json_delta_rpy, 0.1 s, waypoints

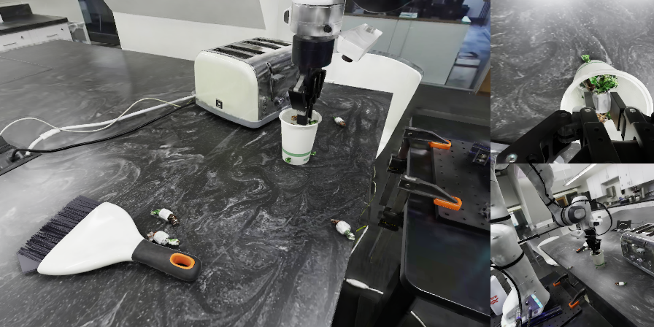R 427 31 107, -2 -2 -100, 12 99 -2, 22. Camera 305 581 385, 35 -73 -59, -90 -43 0

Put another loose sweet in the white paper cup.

{"arm": {"position": {"x": 11.1, "y": 4.6, "z": -20.7}, "rotation": {"roll": 0.8, "pitch": -1.2, "yaw": 0.0}, "grip": 0.00}}
